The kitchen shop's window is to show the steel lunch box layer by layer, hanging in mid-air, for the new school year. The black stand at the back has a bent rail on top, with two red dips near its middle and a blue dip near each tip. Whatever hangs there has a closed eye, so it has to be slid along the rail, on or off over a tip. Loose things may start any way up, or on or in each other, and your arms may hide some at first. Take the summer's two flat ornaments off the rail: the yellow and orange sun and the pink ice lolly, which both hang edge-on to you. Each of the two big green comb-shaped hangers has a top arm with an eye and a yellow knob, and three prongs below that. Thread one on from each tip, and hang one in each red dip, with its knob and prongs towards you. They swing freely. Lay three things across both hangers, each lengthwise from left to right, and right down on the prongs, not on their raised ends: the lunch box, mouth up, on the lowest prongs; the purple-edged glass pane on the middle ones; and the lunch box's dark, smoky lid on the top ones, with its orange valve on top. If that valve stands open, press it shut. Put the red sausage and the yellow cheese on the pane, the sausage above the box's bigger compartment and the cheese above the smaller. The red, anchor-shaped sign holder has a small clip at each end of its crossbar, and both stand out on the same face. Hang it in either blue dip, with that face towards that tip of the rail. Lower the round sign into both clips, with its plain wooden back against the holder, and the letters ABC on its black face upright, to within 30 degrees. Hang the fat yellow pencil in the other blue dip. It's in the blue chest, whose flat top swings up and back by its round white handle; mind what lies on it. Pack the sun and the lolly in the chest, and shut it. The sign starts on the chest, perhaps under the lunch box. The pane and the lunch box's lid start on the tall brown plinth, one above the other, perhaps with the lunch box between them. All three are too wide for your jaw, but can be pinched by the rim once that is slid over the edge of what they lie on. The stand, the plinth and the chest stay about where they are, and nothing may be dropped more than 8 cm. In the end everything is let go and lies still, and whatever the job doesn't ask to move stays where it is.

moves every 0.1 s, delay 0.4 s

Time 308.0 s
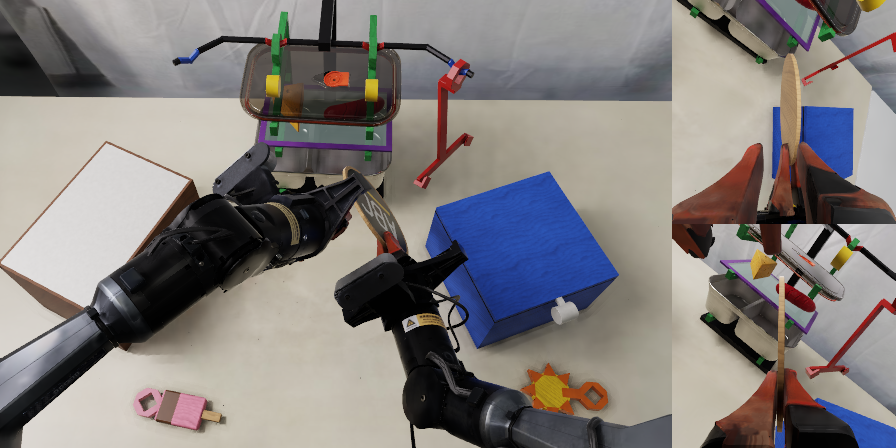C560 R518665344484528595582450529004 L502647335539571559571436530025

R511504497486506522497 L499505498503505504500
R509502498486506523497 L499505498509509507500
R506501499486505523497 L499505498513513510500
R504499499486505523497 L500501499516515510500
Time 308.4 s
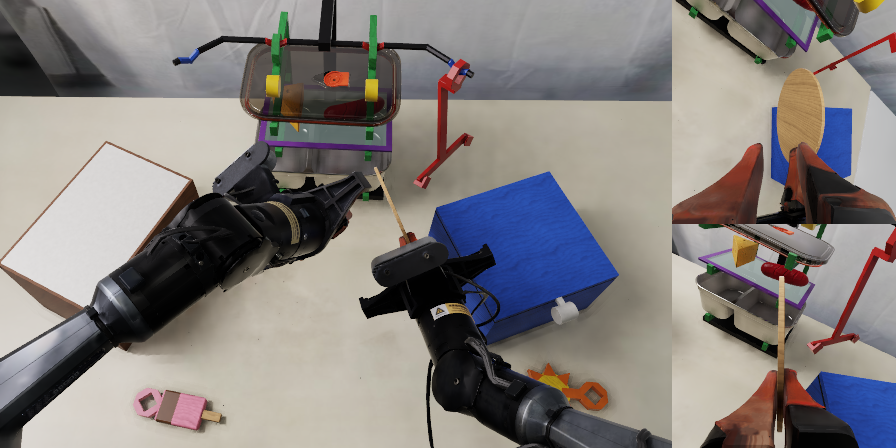C560 R524666344484539591593474528004 L502646335539571559571436530025

R502497499487505523497 L500498499517516510500
R500495500487505523497 L500496498518517510500
R500495500487505523497 L501497498518517510500
R499494500487505523497 L501497498518517510500
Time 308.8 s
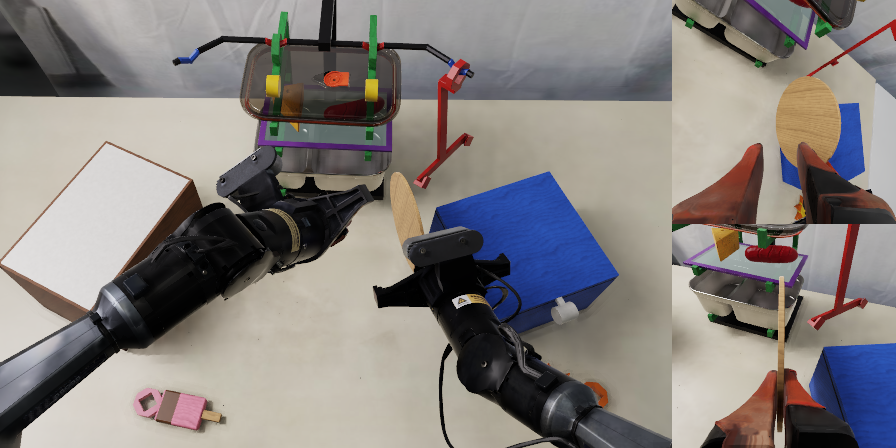C560 R528668343480550584598503521004 L501649335540568561579440516025

R498494499487505523497 L501497498518517509500
R497494499487505523497 L501497498518516509500
R497493499486505523497 L500496498518516509500
R496493499486505523497 L500497498518516509500
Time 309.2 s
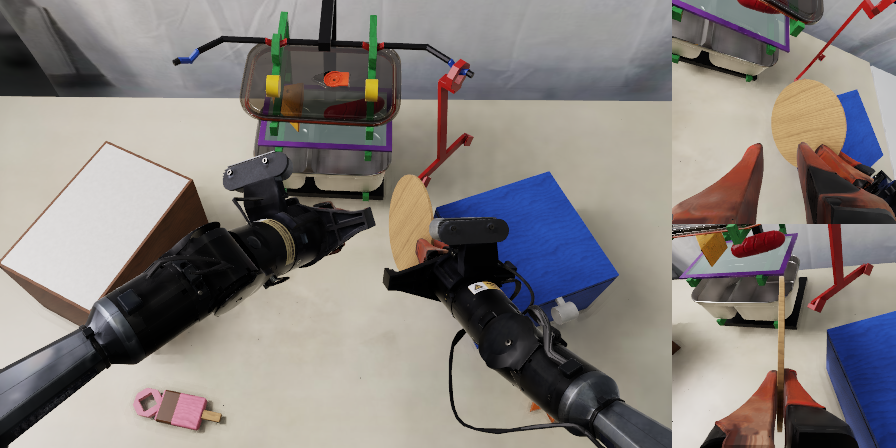C560 R529668343475556579596525513004 L501649336543562565585447494025

R496493499486505523497 L499497498518516509500
R496495499486504521497 L499498498518515509500
R496496498485504521497 L498498500519514509500
R496497498484505522497 L498499499519514509500
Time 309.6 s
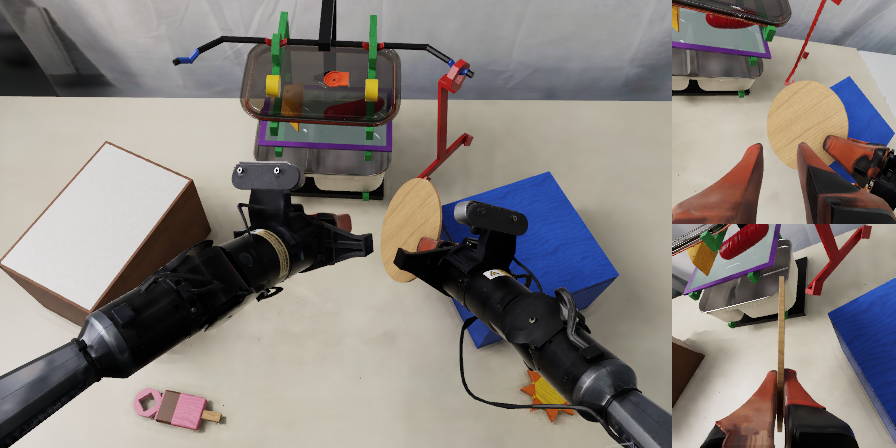C560 R530668344467561572588547500004 L501650336550555567586459470025

R495498498483505522497 L498500499519514509500
R495498498483505521497 L498500499519514509500
R495497498484505521497 L499501499519514508500
R496497498484505521497 L499501499519513508500
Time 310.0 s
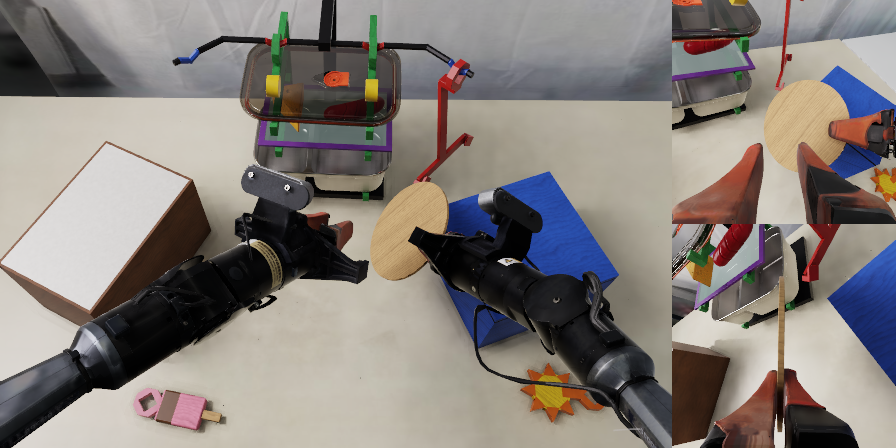C560 R530666344459563566576564486004 L501650336556548567582475449025

R495496498484505522497 L499502498519513508500
R495495498484505522497 L498503498520513509500
R495494499484505522497 L498505498520513509500
R496494499484505522497 L499506498520512509500
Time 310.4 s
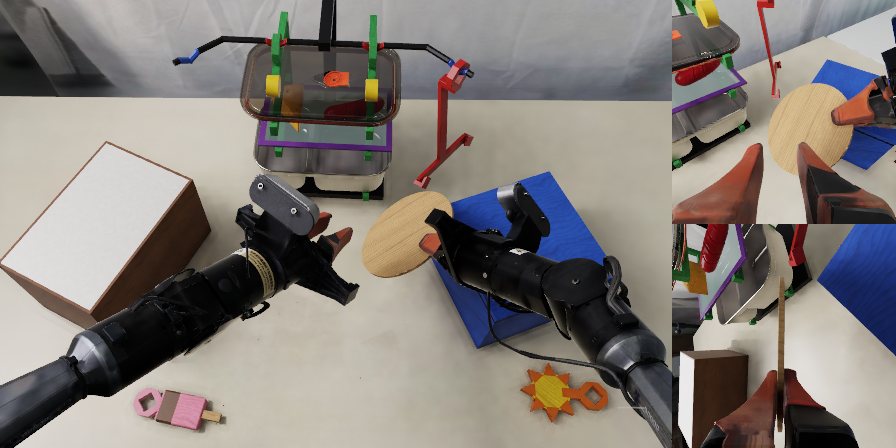C560 R531666344451564558560574469004 L500652337563541566574495433025

R496494499484505522497 L500508497520512509500
R496493499484505522497 L500511497519512509500
R496493499489503516497 L499515498518511509500
R496493499494501510497 L499517498518510510500
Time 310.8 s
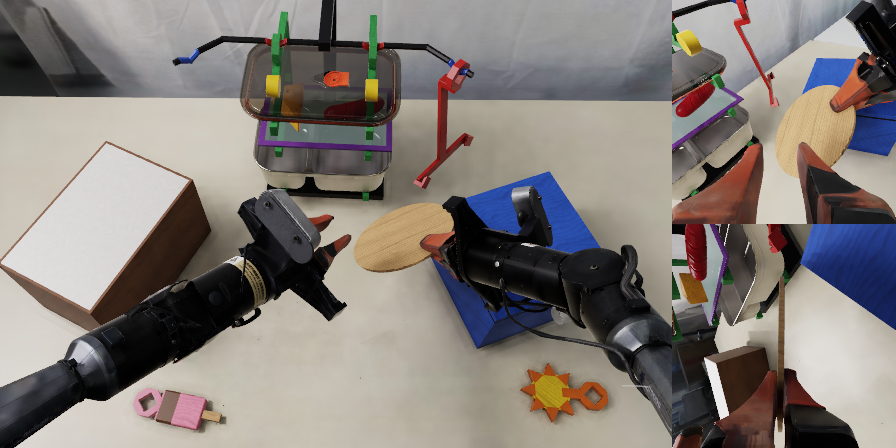C560 R531666344442563552540578452004 L500653337569533564563517424025

R496493499498499506497 L500519497519511511500
R496493500499499504497 L500519496519511511500
R496494500500499504497 L500519496517510509500
R496494500500499504497 L500518496515509508500
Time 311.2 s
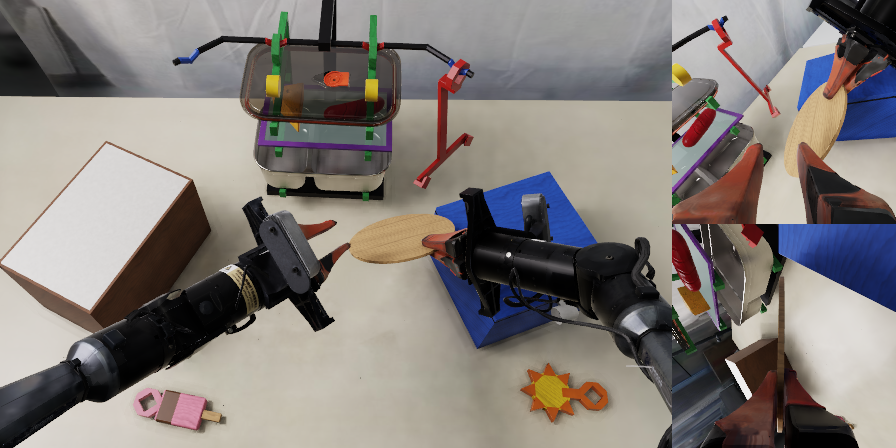C560 R531666344434559547524575438004 L500655337575526561549540422025

R497495499500499503497 L500515496512508507500
R498497499 L499514496510507506500
L499513497508506505500
L498513497507505505500
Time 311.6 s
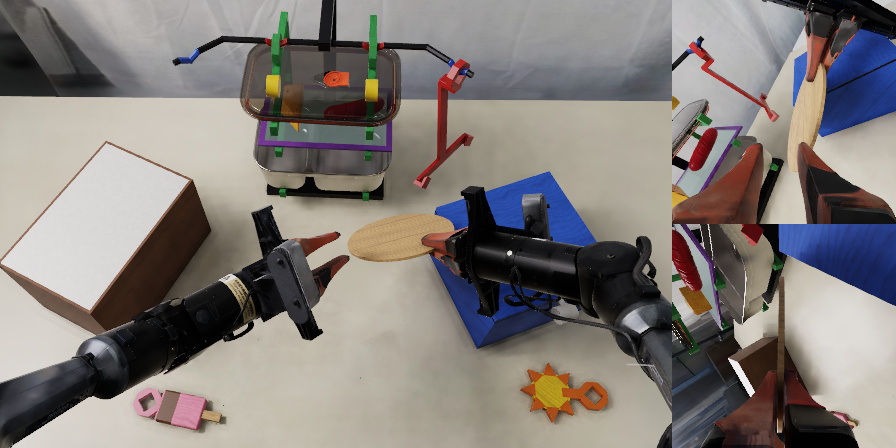C560 R531666344433558546522575437004 L501659337579523556534560428025

L498513497507505504500
L498512497506505504500
L498510497503503502500
L498507498
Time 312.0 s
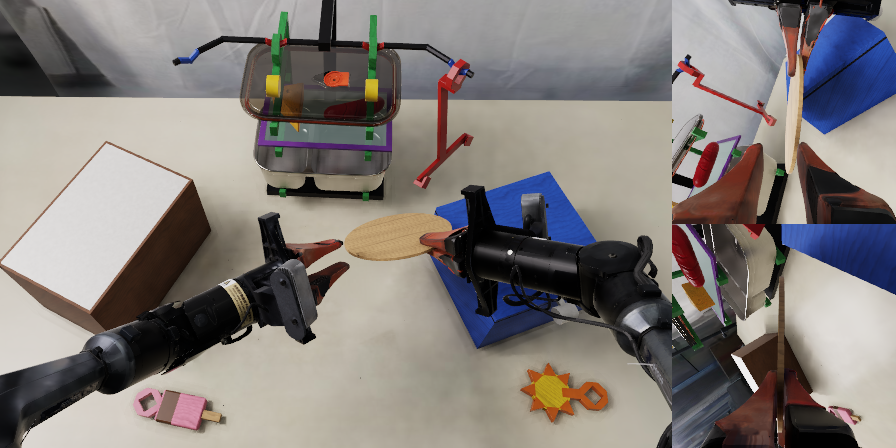C560 R530665344432557546520575437004 L501662336583521552524571433025

L498506498
L498506499
L498506499
L497506499
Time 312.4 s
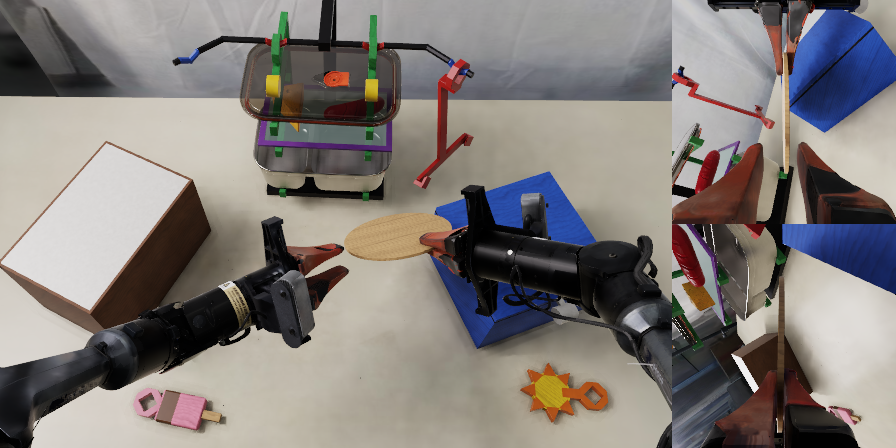C560 R530665344432557546521575437004 L501664336584521550518576437025

L498504499
L498502500
hold
hold
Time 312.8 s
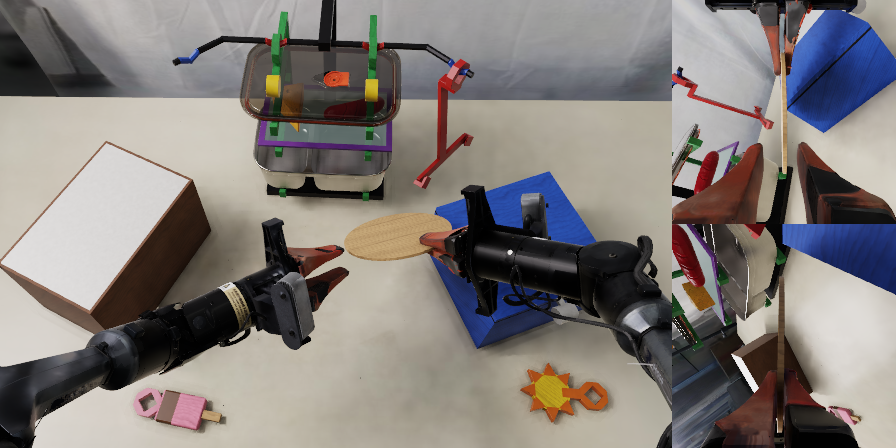C560 R530665344432557546521575437004 L501664335584521549518576437025

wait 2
L507499503500498501500
L515498506501497501500
L519499509500496502500
L520499509500496502500
L518501509500497502500
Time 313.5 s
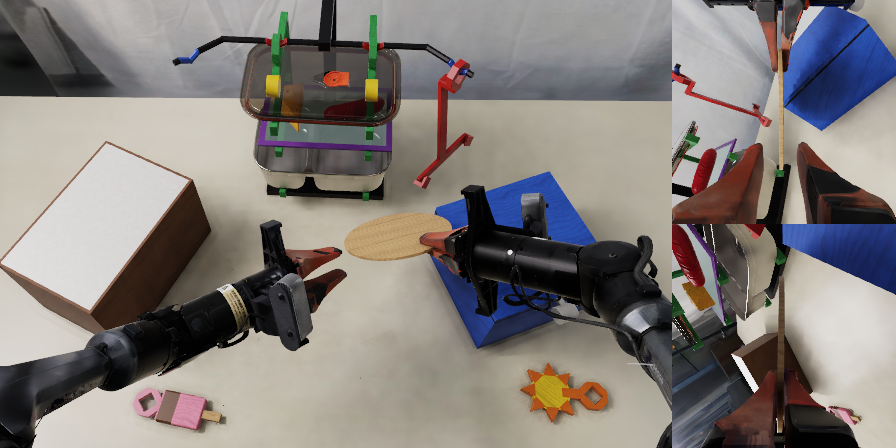C560 R530665344432557546521575437004 L501665336584521550518575437025

L515502508
L512501507
L510500506
L510499505
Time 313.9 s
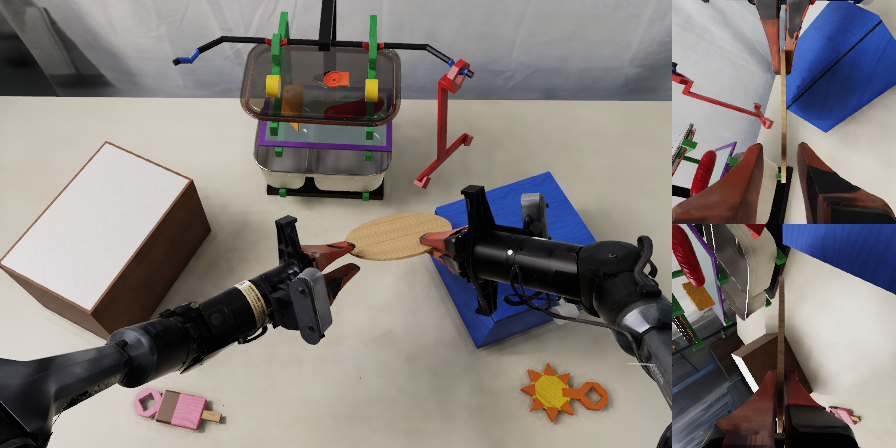C560 R530665344432557546521575437004 L506666338582523553520576438025

L510499504
L510499504
L508499503
L506498501
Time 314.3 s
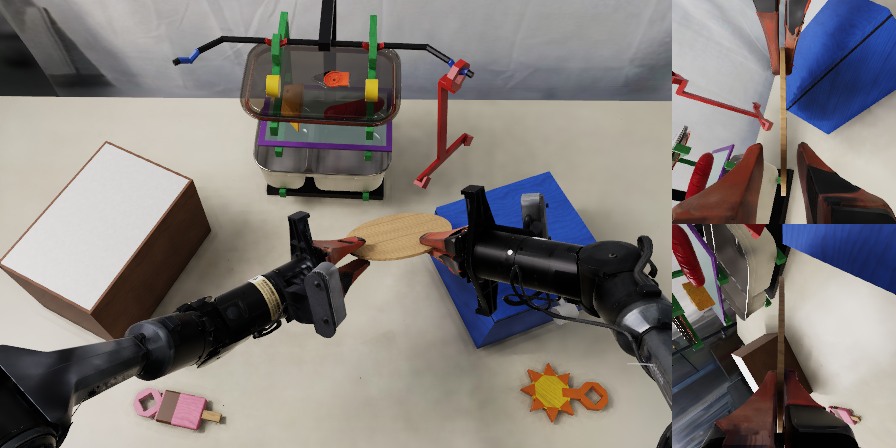C560 R530665344432557546521575437004 L509667341581523554519576438025

L503499499500500500474
L500501498500500500474
L501501498500500500488
hold
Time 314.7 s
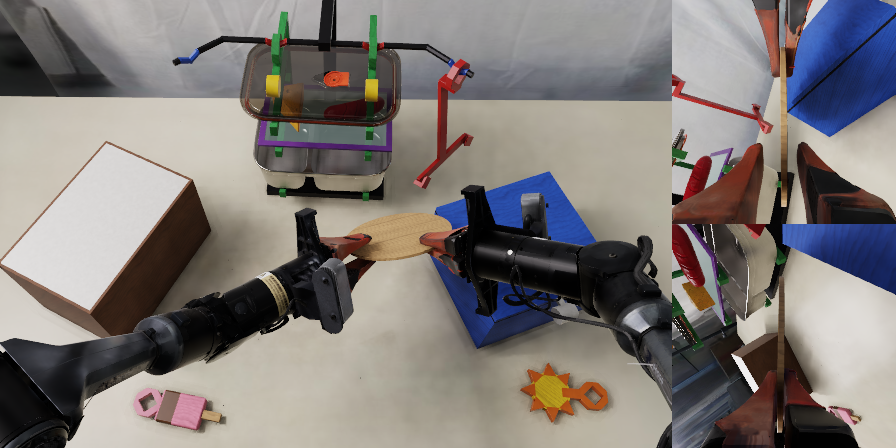C560 R530665344432557546521575437004 L510667342581523554519576438025

hold
hold
hold
hold
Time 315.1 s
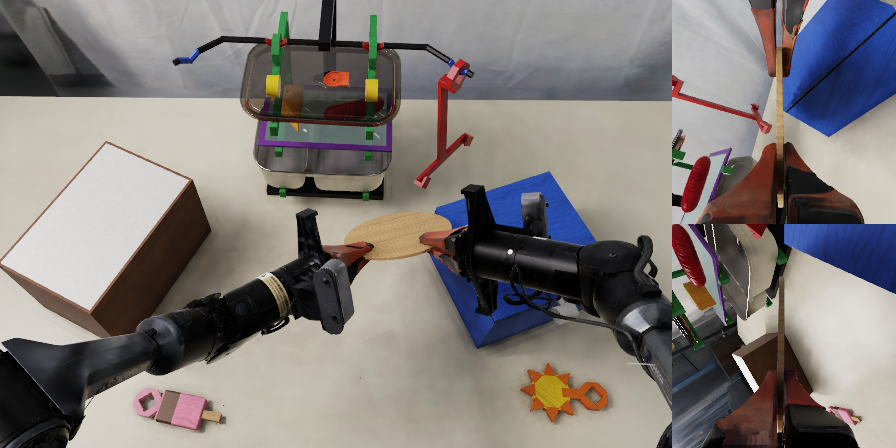C560 R530665344432557546521575438004 L510667341581524554519576438004

R500500500499500500523 L500499499
R500500500499500500523
R507493494500500500516
R515485487502498499500 L501498500
R518482484 L501498500
R517484483 L501498500
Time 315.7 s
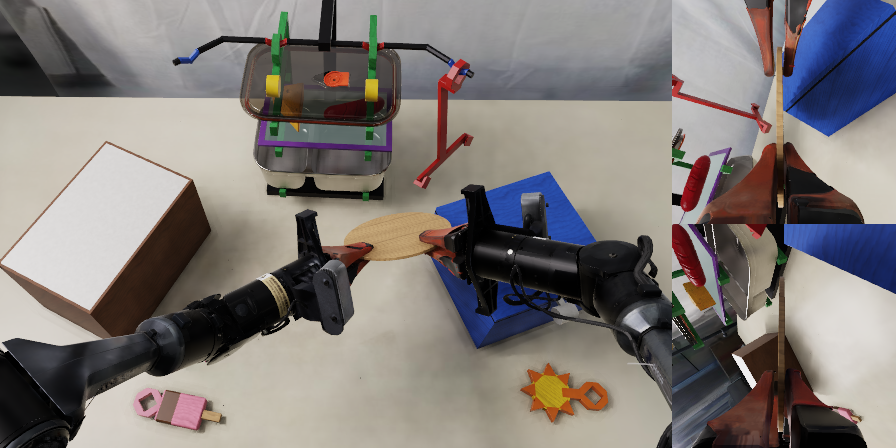C560 R530665344432557546520575437017 L510668341581524554519576438004

R516487484 L501498500
R516488485
R516496487503495493517
R515504490506492488517
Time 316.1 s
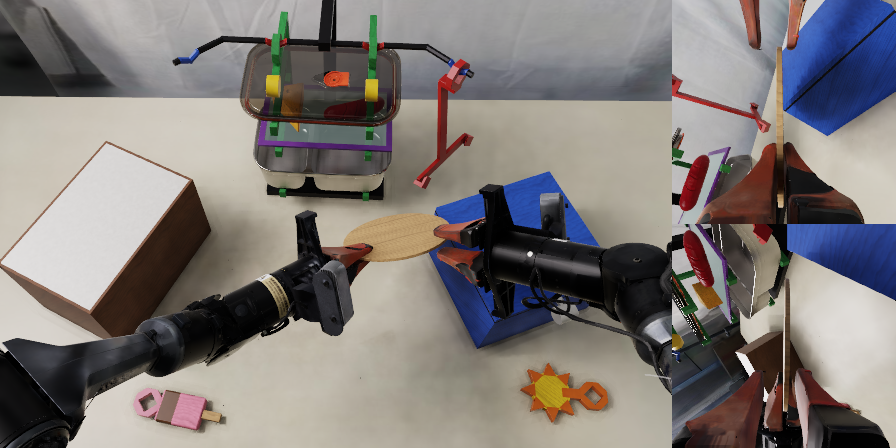C560 R535660341432556547520576438025 L510668341581524554519576438004

R516509492509489483514 L507491506496499493496
R517510492511488482506 L514484512492497486496
R518510492512487481500 L521480517489496481496
R518510492512486481500 L524480518488496479496
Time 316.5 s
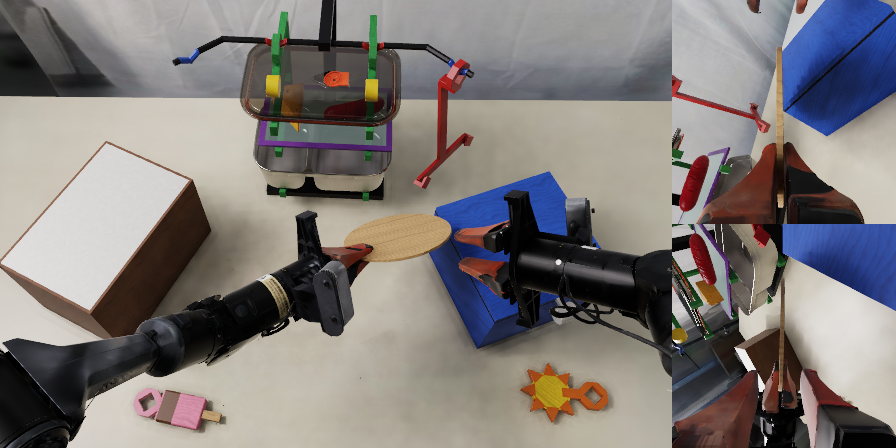C560 R540658337432558545523576439037 L510668341581524554519576438004

R519510491512486481500 L526482520488496478496
R519510490511486481500 L527483521488495477496
R519510489511486481500 L527486524488495477496
R519511489510486481500 L527489525487495478496
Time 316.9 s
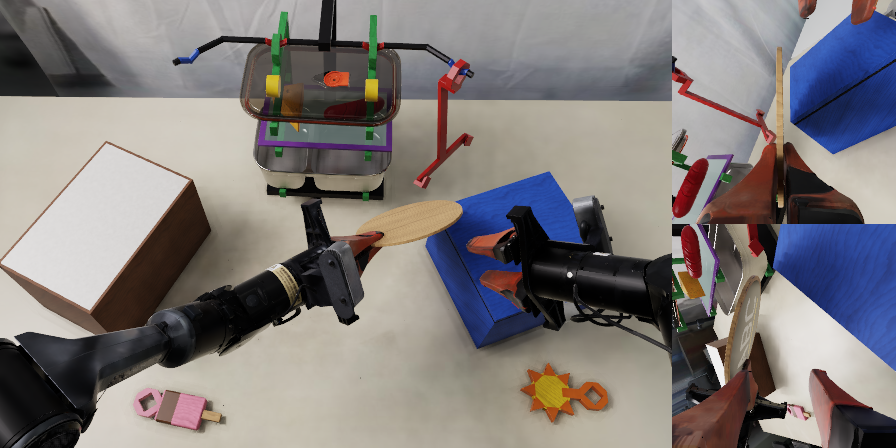C560 R546662335439566544547575453047 L516664345582516555534565432004

R519511489510486481500 L526493527487495478496
R520511489510487481500 L525496528487495478496
R521510489510487481500 L522499528487495478496
R522510490510487480500 L520501528487494479496
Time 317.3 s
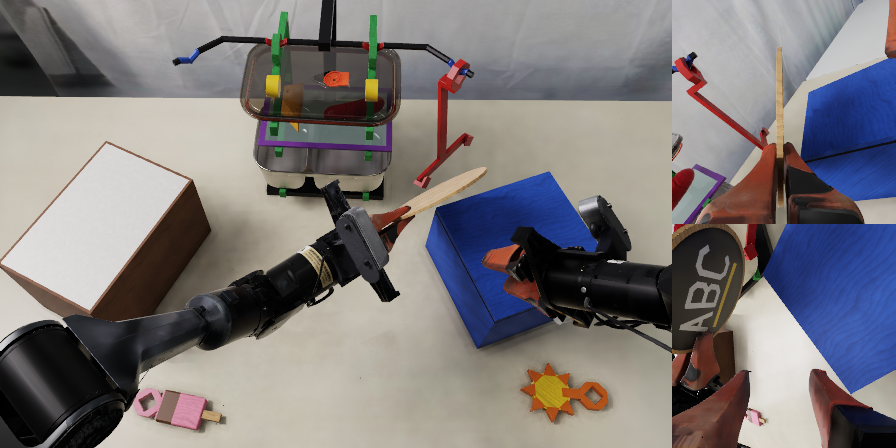C560 R552664332446571544564569468047 L524661352581506559549547427004

R522509491510487480500 L517503526487494479496
R522509492510487480500 L515505525487494479496
R523509492510487480500 L513507523487495479496
R523509492510487480500 L512508522486495480496
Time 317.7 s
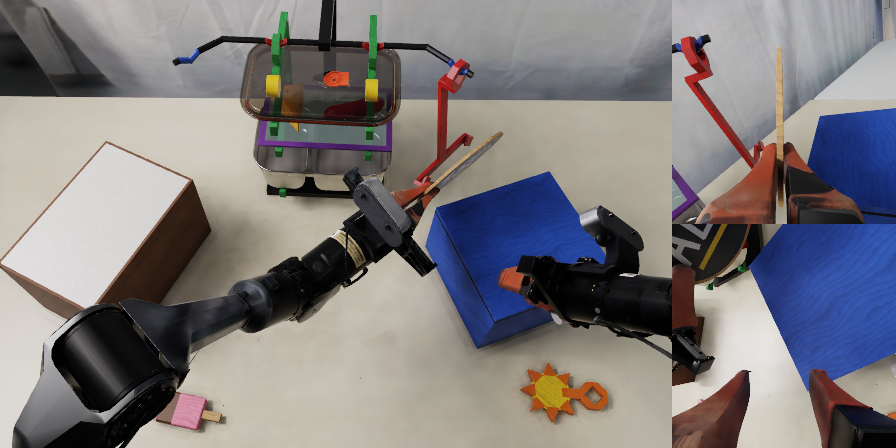C560 R557668328453576544580558485047 L533663360577497564563523426004

R524509492510487479500 L508504514491497486496
R524509492509487479500 L504499507496498492496
R524510493509487480500 L501498502
R522510494508489482500 L500497501
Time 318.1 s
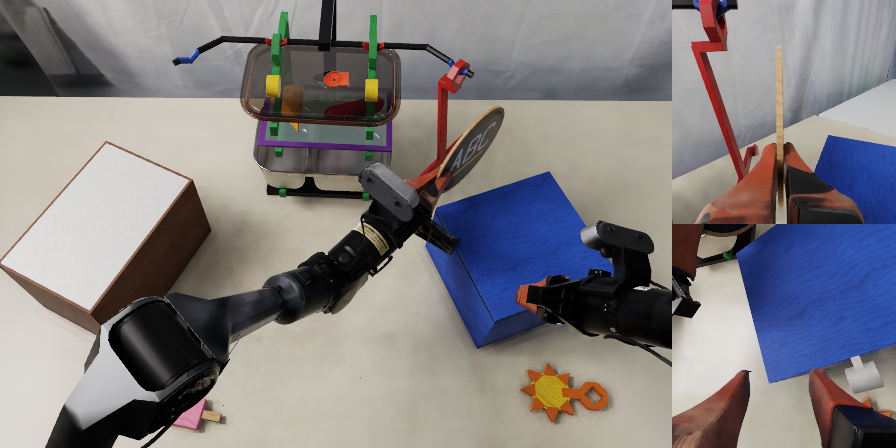C560 R564671325462580547591542503047 L539667368570491570570496429004

R518508496506491485500 L500497501
R515507497505493488500 L501497500
R513507498504495490500 L501497500
R512507498503495491500 L500497500
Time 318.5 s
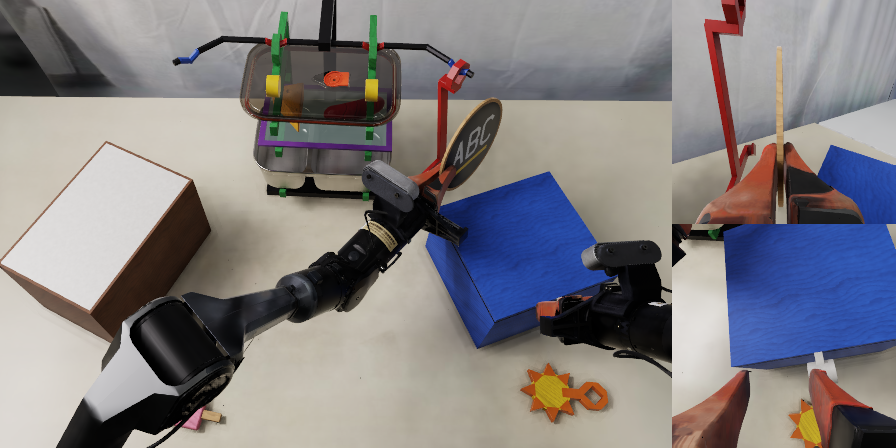C560 R571674322471582550596522520047 L540668370567489573572485432004

R511506498503496492500
R510505498503496493500
R510506498503497493500
R509505499503497494500
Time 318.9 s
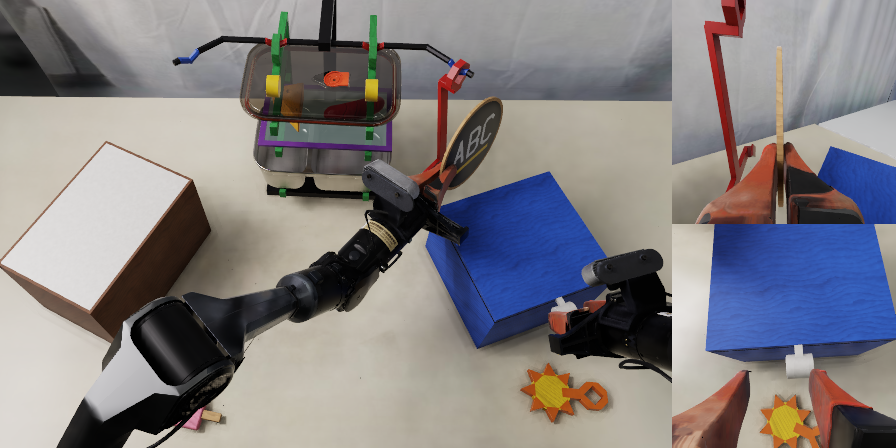C560 R575676321476582552595510528047 L540668370567489573571485432004

R506503500502499496500
R503502501
R502501501
hold
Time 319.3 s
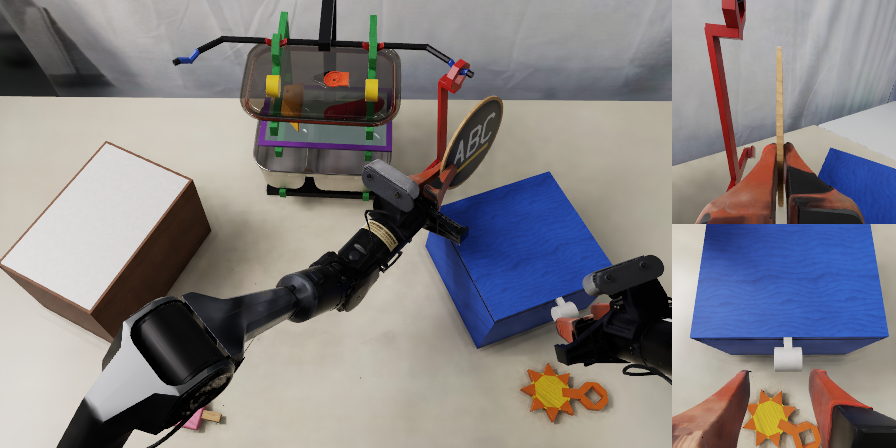C560 R578678320480582553594502533047 L540668370567488573571485432004

hold
hold
L492503507501500500496
L485505513502499500496
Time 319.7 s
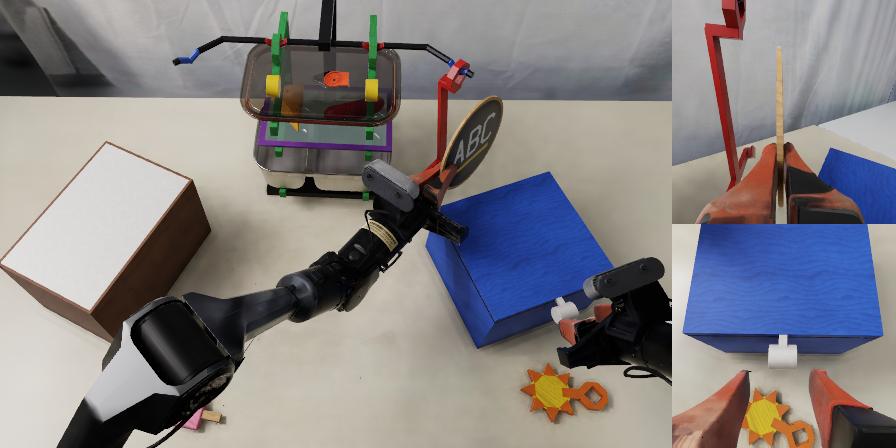C560 R579679320481582554594500534047 L540668370567488573571485432004

L486506511
L483508515502499500496
L484509514
L486509512501499500496
L488508510
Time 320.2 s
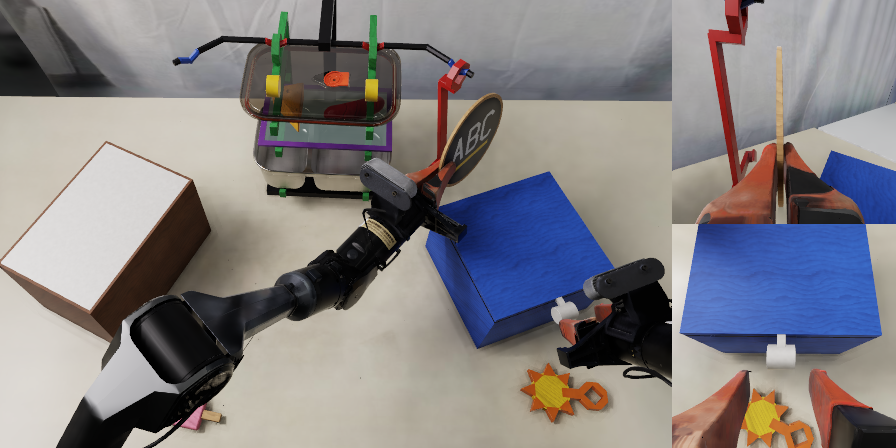C560 R580679320481582554594499533047 L539667372567486573571485431004

L489508508
L492508506
L492508506
L491509507
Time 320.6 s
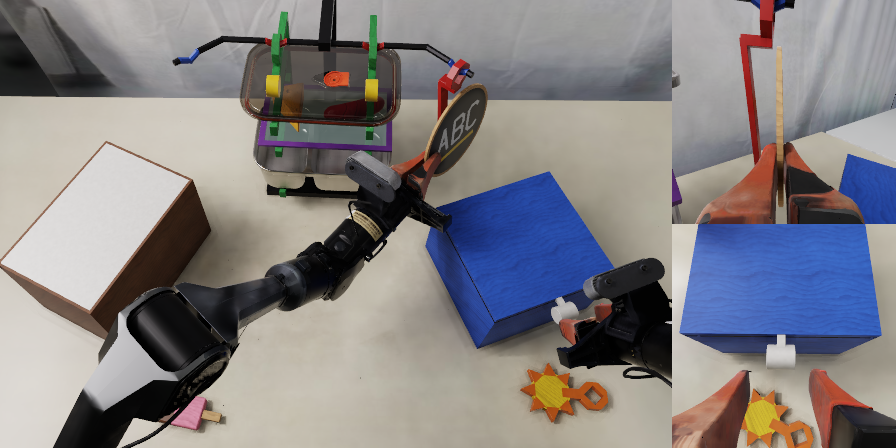C560 R580679320481582554594499533047 L535668376566483573572486432004

L491509507
L494506505
L497503503
L498503502
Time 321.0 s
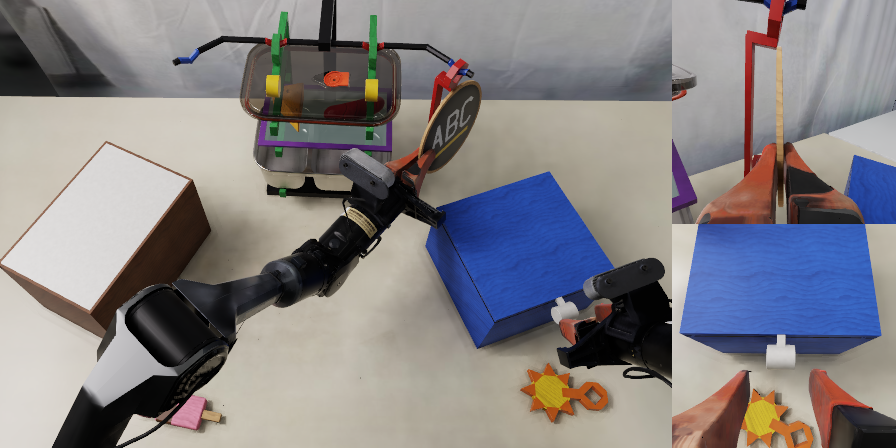C560 R580679320482582554594499533047 L533668377566483573572486432004

L498504502
L498504502
L498504502
L498503502
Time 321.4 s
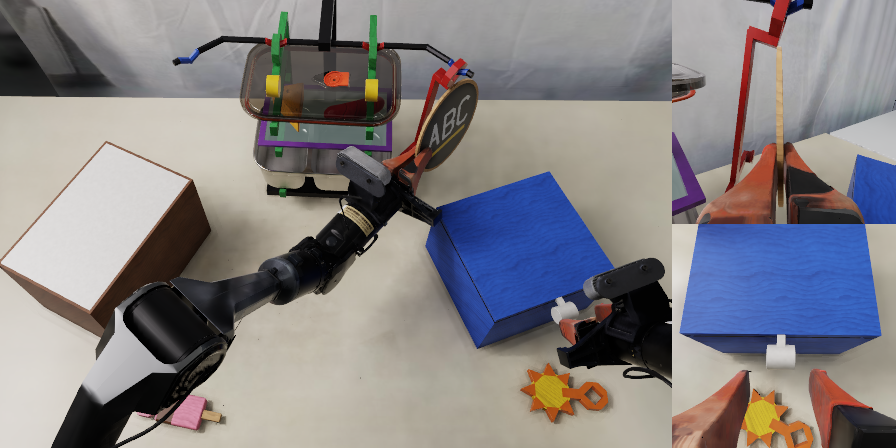C560 R580679320482582554594499533047 L532668378566483573572486432004

L498504502
L498503502
L498502502
L499502501
hold
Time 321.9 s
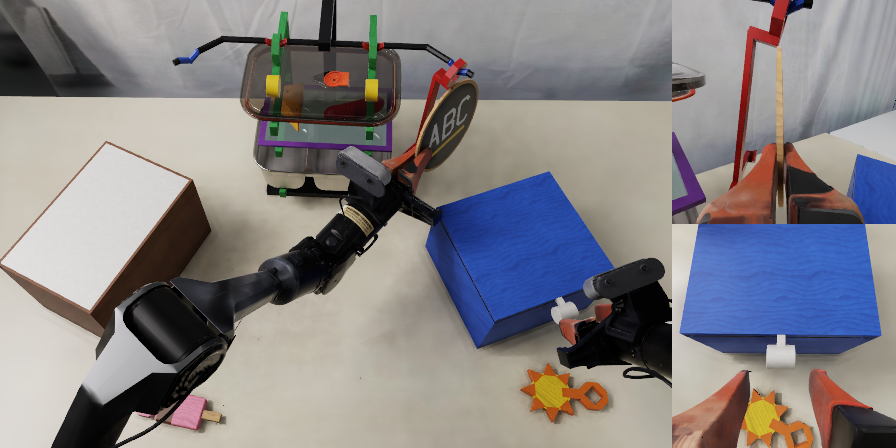C560 R580679320482582554594499533047 L532668378566483573572486432004

hold
hold
L501501500501500499496
L503501501
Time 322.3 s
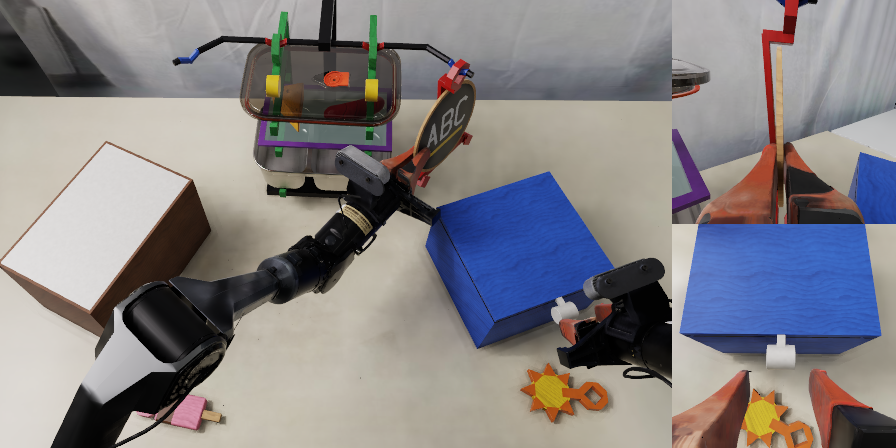C560 R580679320482582554594499533047 L532669379566484574572486432004

L503504501
L503506500
L503507499
L503506498
L503503498
L503503498
L503504498
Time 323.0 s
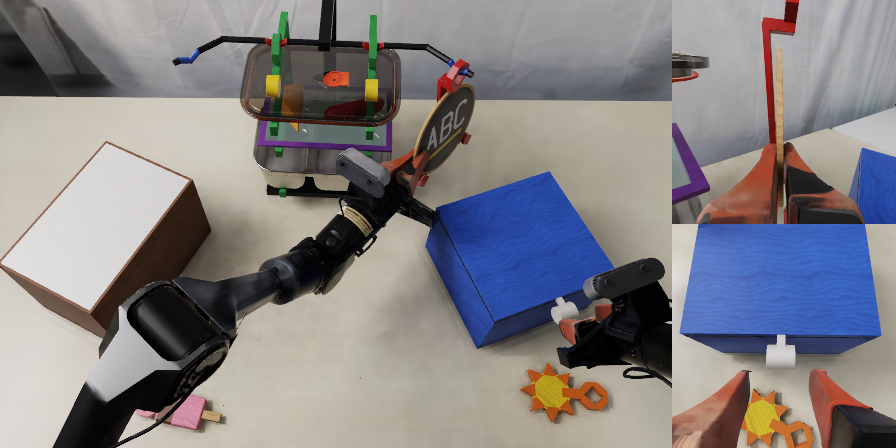C560 R580679320482582554594499533047 L532671379566485574572486432004

L503503499
L502503499
L502501499
L502500498
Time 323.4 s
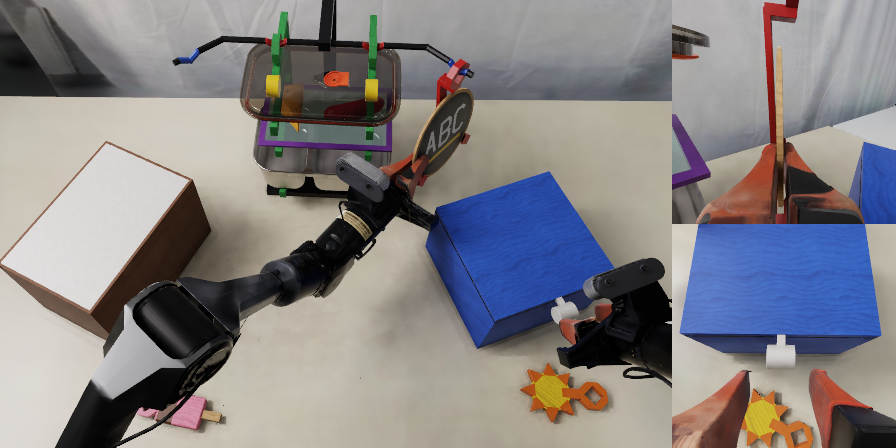C560 R580679320482582554594499533047 L532674379566485574572486432004

L502500499
L502499499
L502499499
L502499499
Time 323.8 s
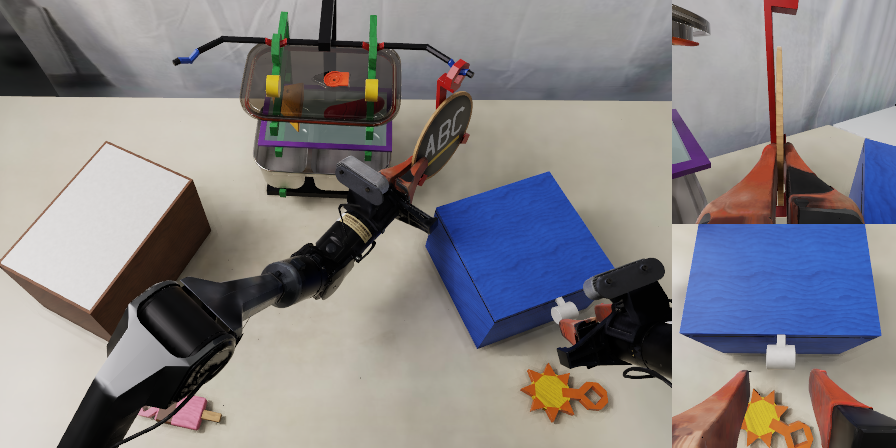C560 R580679320482582554594499533047 L532675379566485574572486432004

L502500498
L502499499
L502499499
hold
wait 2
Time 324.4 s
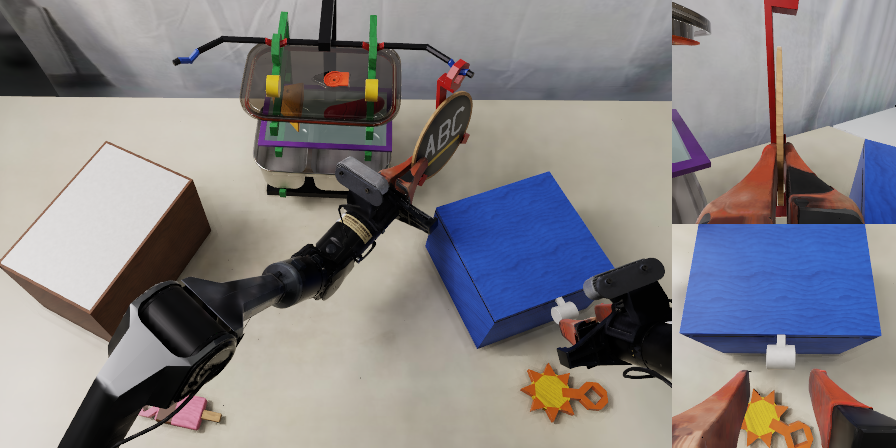C560 R580679320482582554594499533047 L532675379566484574572486432004

hold
L500499500500500500514
L500500499500500500514
L495501495500500500511
L491503490
L486505485
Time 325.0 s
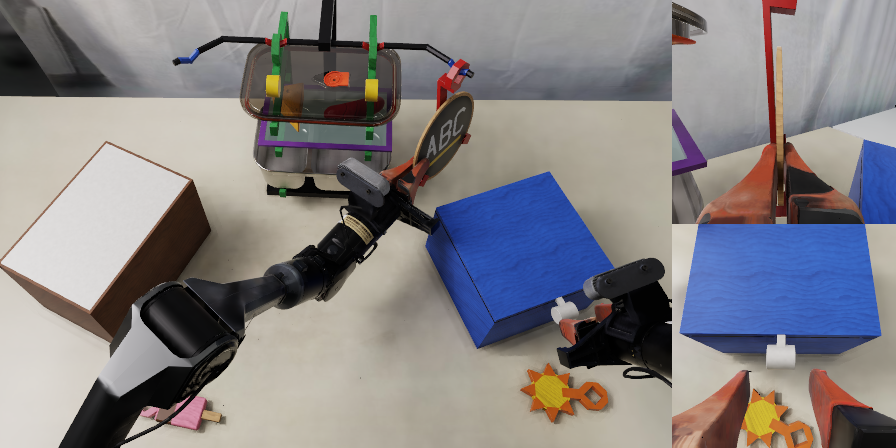C560 R580679320482582554594499533047 L533675379566483574572486432006

L484503482
L477497478498500501507
L470494475496500502507
L476493481497500502500
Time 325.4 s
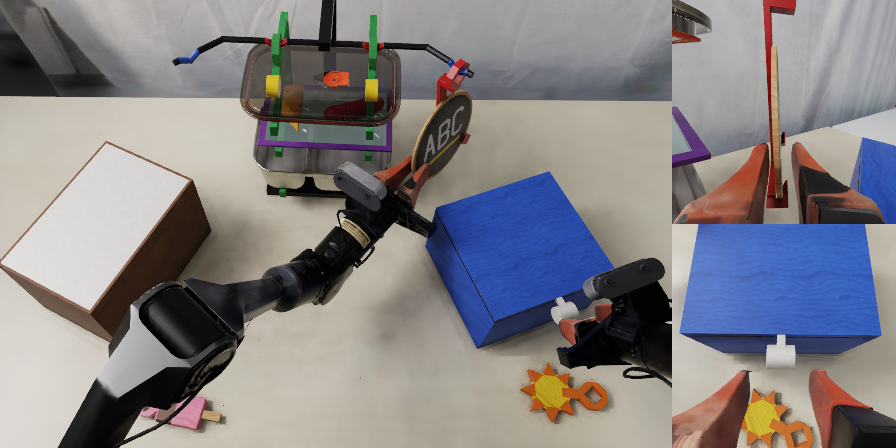C560 R580679320482582554594499533047 L531676377566483574572486432017

L474488483496499503518
L469486484495498504518
L463484482493498505510
L471490489494498504500
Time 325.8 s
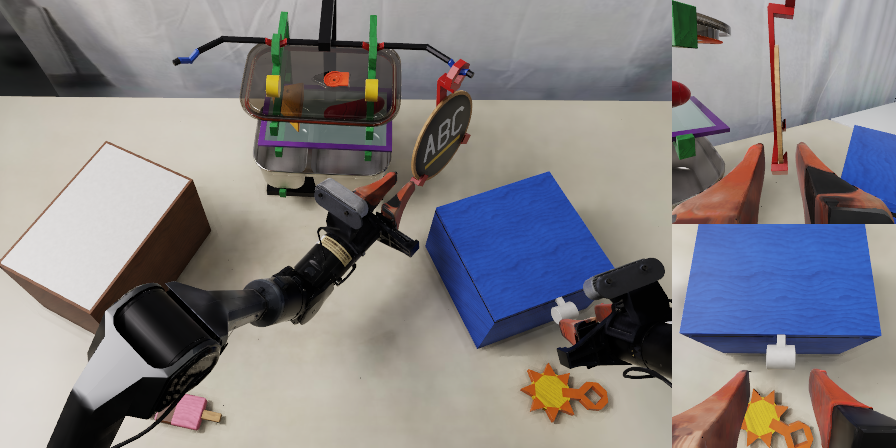C560 R580679320482582554594499533047 L524676370566486574573486433023

L471492488494498504508
L469493484493498505508
L464491480492497506500
L472493485494498505500
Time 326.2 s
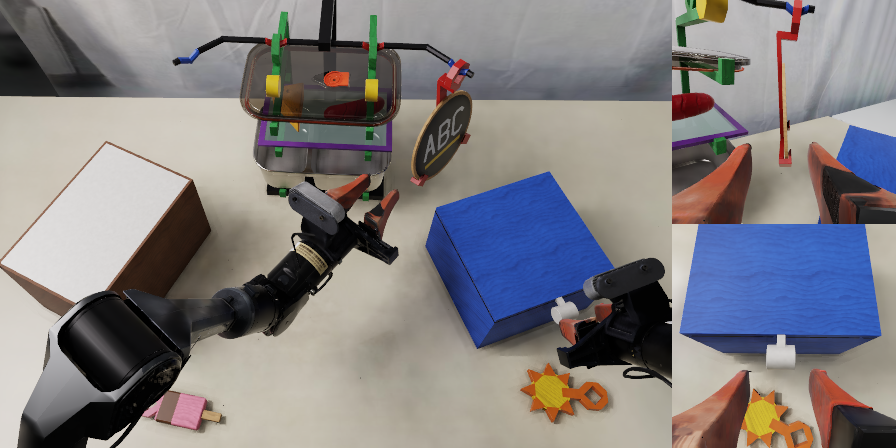C560 R580679320482582554594499533047 L515670364565490576574486435041

L472494485495498504500
L468494483495497505500
L462492480494496506500
L471495485495497505500
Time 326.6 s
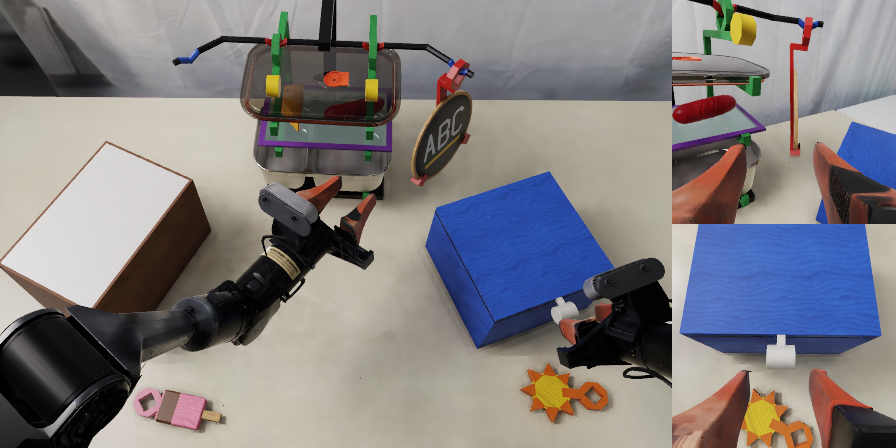C560 R580679320482582554594499533047 L506665358563497578577485437049

L471495485495497505500
L467495483495497505500
L461494479494496506500
L471497485495497505500
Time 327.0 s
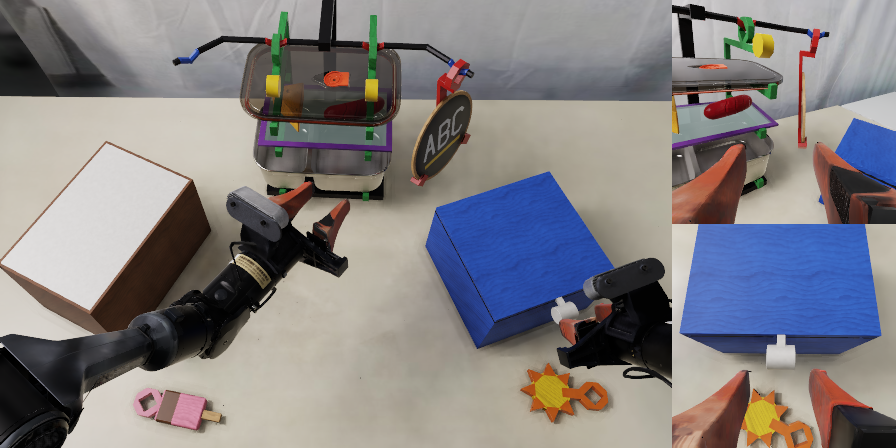C560 R580679320482582554594499533047 L497660353561501580579486440049

L471498484496496505500
L468498481496496505500
L461496478496495506500
L470499485496496504500
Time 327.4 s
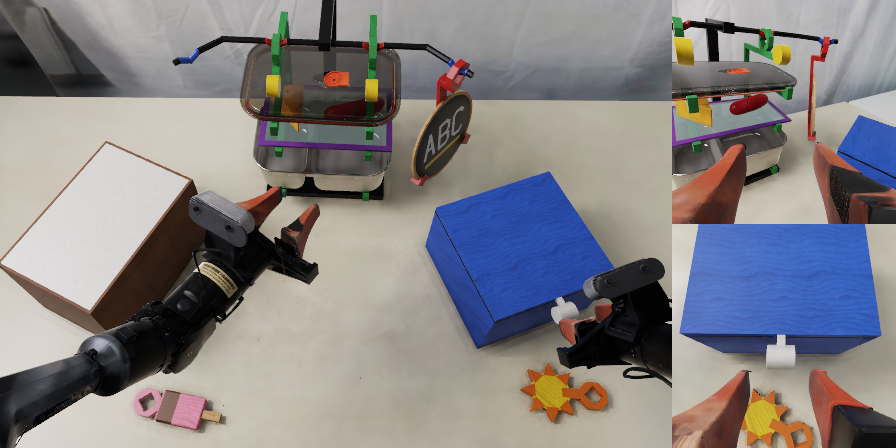C560 R580679320482582554594499533047 L487655347557506582582486444049

L470499484496495504500
L467498481496495504500
L461496477496494505500
L470500484496495504500
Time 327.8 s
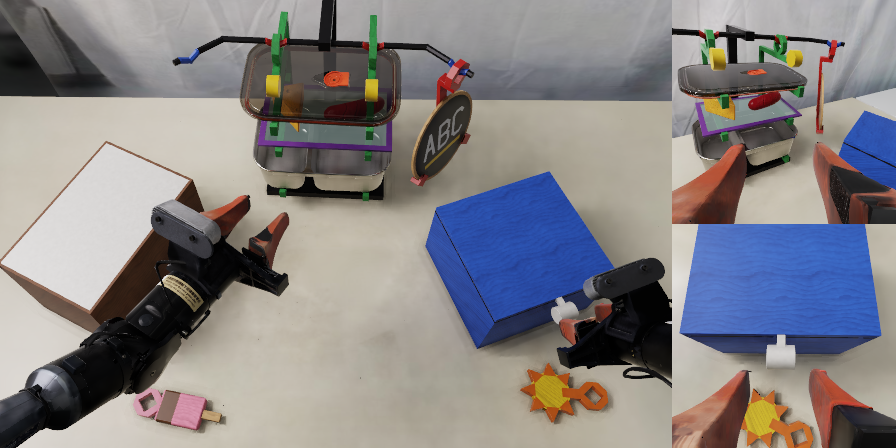C560 R580679320482582554594499533047 L478651342554509584584488447049

L470501483496495504500
L468500480496494505500
L462498476496493505500
L472501482497495504500
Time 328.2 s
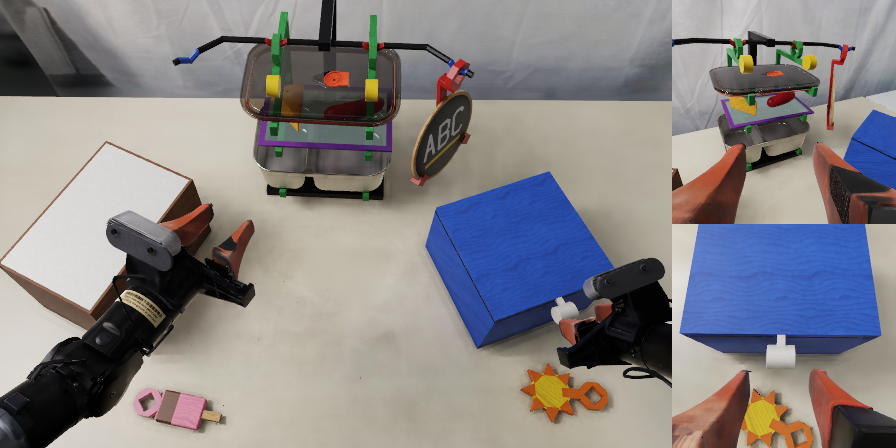C560 R580679320482582554594499533047 L468647336549511586587489452049

L472502482497495504500
L469500478497494504500
L464498474497493504500
L473501481497494503500
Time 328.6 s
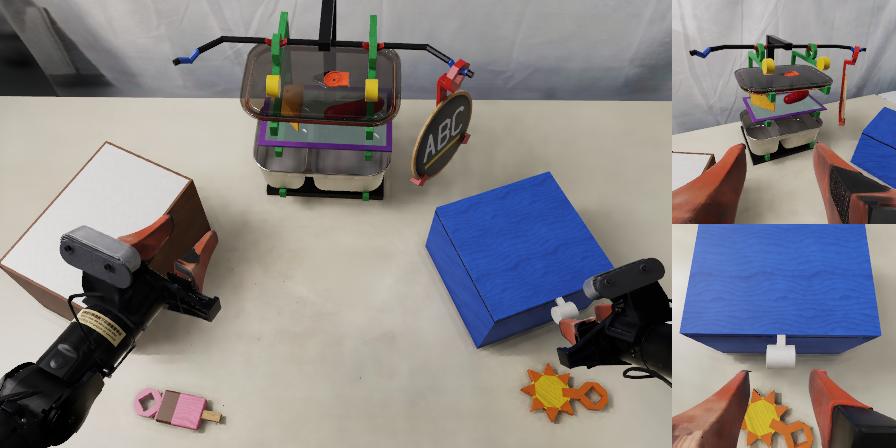C560 R580679320482582554594499533047 L459643330543513589590492457049

L474502479497494503500
L471500476498493504500
L469500473498492505500
L475501478498494504500
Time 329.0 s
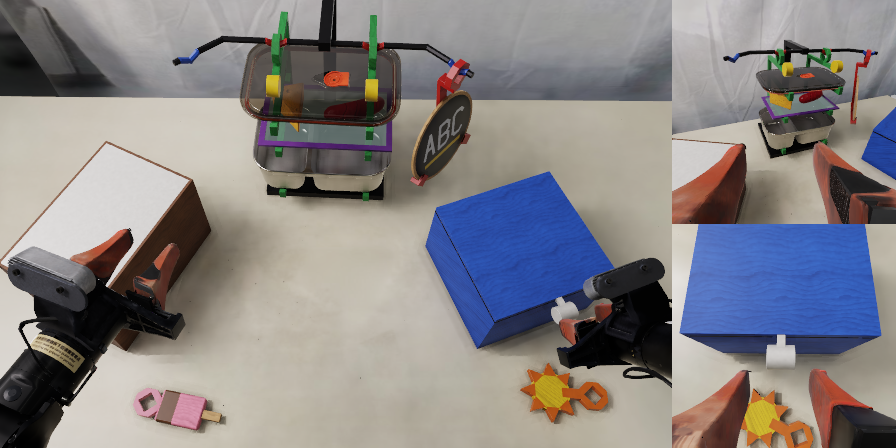C560 R580679320482582554594499533047 L450639323537513592593494463049

L480501481498495503500
L484501483498495502500
L486499483499496502500
L487500485499496501500
